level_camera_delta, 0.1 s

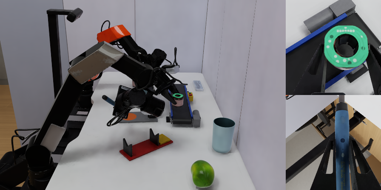R -98 452 958, -41 50 76, -20 77 -61, 15. L 139 486 1076, 64 59 -48, -60 0 -80, 43. Camera 573, 0 40 92, 100 0 0

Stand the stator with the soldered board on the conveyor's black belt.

R500500500500500500485 L507501503500501499493
